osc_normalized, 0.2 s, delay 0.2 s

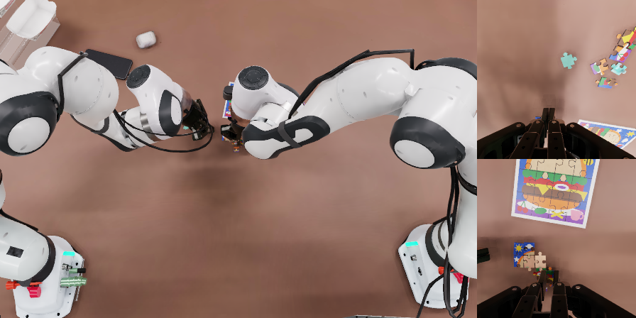R 338 -11 22, -1 7 -100, 1 -100 -7, 14. L 377 83 30, 0 -42 -91, 100 3 -1, 0. Camera -187 17 1302, 34 -1 -94, -3 -100 0

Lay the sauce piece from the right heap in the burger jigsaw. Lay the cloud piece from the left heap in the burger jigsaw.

[0.001, 0.000, -0.006, 0.001, -0.002, -0.004, 0.69, 0.000, 0.001, -0.002, 0.000, 0.000, 0.000, 0.99]
